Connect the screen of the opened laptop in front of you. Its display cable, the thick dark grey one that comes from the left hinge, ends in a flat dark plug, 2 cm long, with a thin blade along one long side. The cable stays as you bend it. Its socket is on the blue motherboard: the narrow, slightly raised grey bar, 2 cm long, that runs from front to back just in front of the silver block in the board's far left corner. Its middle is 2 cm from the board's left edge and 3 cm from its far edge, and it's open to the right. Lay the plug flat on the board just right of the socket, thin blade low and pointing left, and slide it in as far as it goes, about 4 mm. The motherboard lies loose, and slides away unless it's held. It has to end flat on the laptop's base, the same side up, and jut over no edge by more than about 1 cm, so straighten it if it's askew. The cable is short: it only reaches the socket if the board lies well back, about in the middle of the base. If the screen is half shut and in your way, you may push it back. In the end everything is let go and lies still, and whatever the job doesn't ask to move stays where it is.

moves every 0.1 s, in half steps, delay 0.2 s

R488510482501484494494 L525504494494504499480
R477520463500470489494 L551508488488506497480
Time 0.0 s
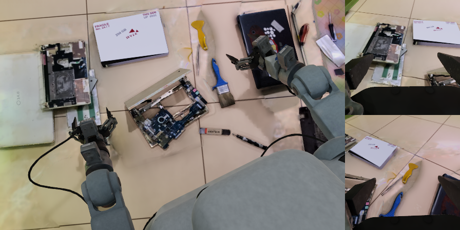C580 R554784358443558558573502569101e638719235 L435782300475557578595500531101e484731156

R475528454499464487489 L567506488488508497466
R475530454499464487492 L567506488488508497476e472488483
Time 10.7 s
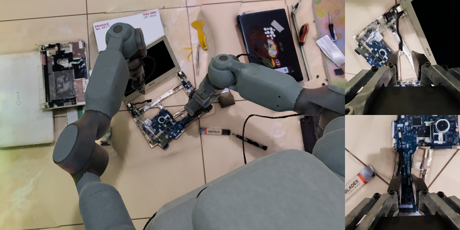C580 R518836305471591469428501569018e611728288 L477813323513596473494527596021e449714259

hold
L504498500
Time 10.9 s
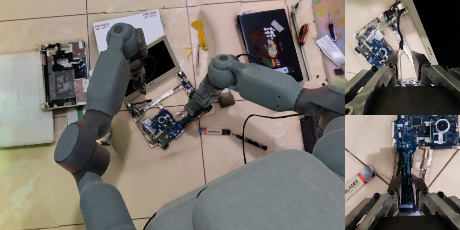C580 R518836305471591469428501569018e611728288 L477813322513595473494528596021e449714259

L504500500
L504500500
L504500500
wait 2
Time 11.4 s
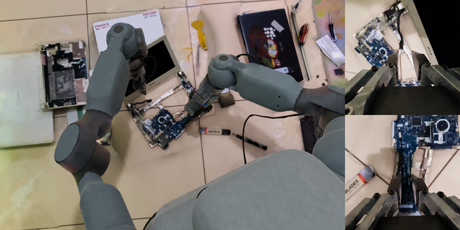C580 R518836305471591469428501569018e611728288 L478813322514595473494528596021e449714259

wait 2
R499498502 L500506496503500497500
R500494500 L501512492504500495500
R498492499 L500516491504500495500
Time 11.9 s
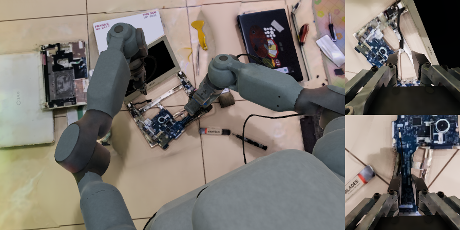C580 R518836305471591469428501569018e611728288 L478813322514595473494528596021e449715259

R496492498498502499490 L502516495505500494500
R494496499498504499490 L501516494505500494500
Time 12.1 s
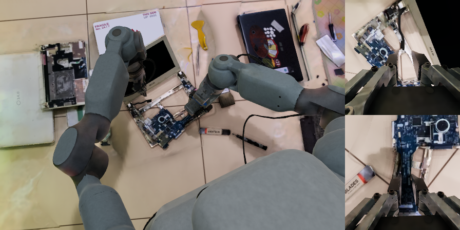C580 R518836305471591470428500570018e612728287 L478815321516595474495527596021e448716257

R490496498497506501490 L500516491504500495500
R486496496497510501490 L501516494504500495500
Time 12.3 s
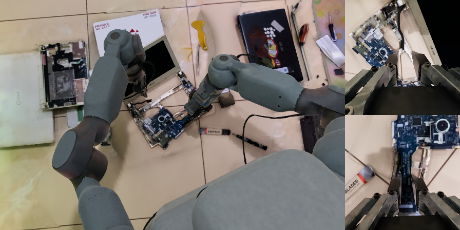C580 R518836306471591470429500570018e612728287 L478817320518595476495525597021e447717255

R485498495500512500490 L502516495505500494500
R480496495499510502490 L501516494502500495500
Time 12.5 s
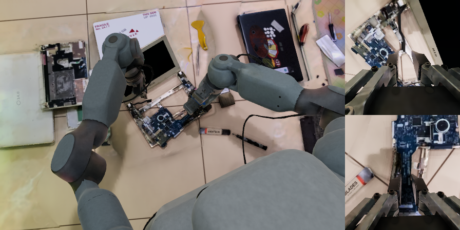C580 R517836306470591471431501572018e611728287 L478818320520595477496524597021e446718254

R480496495499510502490 L501516494502500496500
R481496498499512502490 L502516496
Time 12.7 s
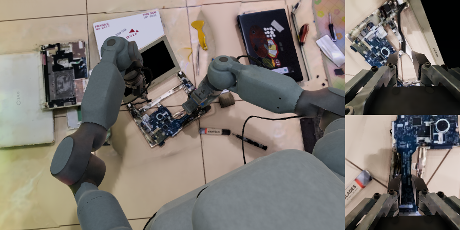C580 R516836306469591472434501575018e611729286 L479820319522595479497523597021e446719252

R482496496497512501490 L502516496
R482496496497510501490 L502516496
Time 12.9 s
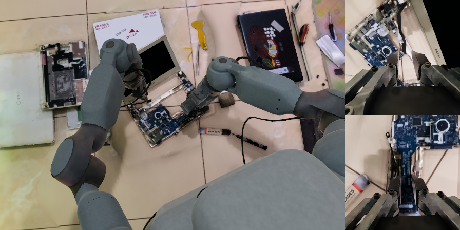C580 R515836306468591474437500577018e611729285 L479821319523595479497522597021e446719252

R484496497499508502490 L503514497
R491498496 L501510498
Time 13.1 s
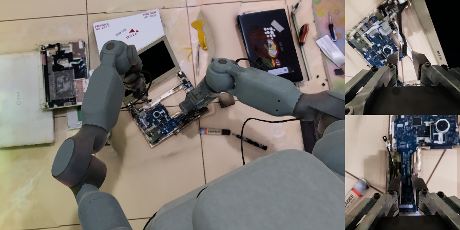C580 R513836306467591475441501581018e611730284 L479823318524595479497522597021e447720251

R493498497 L499510497e509510495
R492498499499502502490 L501512498e511510494
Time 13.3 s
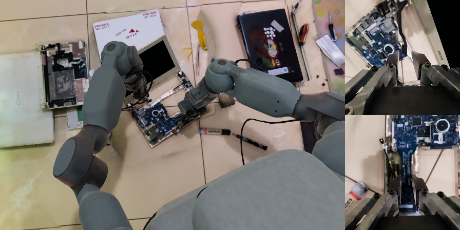C580 R513836306466591476443501582018e611731283 L480824318524595479497522597021e447720251

R493500497 L506510496
R495500496 L501508498
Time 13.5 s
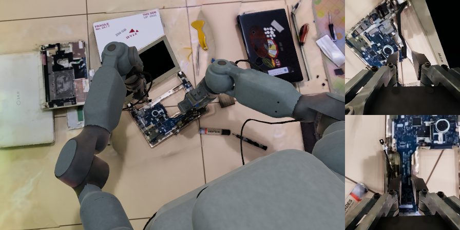C580 R512836306466591476443501582018e611731283 L479825318523595479497522598021e448721251

R495500496 L497506501
R497502497
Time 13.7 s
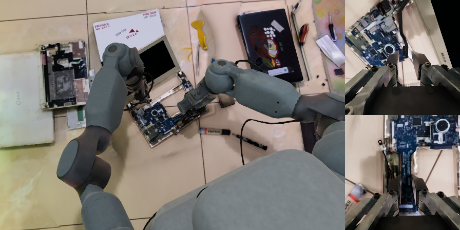C580 R512836306466591476443500582018e610731283 L480826317524595479497522597021e449721251

hold
hold
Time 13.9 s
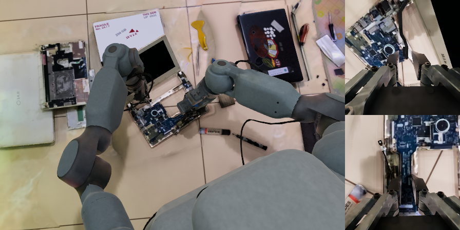C580 R512836306466591476444500583018e610731283 L480827317524595479497522597021e449722251

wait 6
R497498497498500499514
R497498497498500499511 L502500501
R502484501496502505509 L502500501
